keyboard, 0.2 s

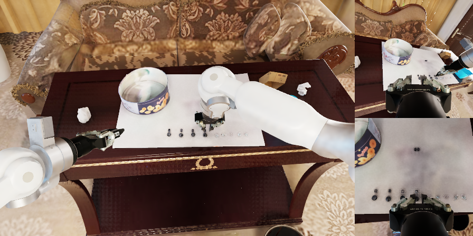R 100 734 586, 0 95 30, 100 0 0, 16. L -164 596 473, 47 50 73, 88 -37 -31, 24. Camera 765, 0 75 66, 100 0 0

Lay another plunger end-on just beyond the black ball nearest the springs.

R> d11 r30 s20 i2 q3 z35
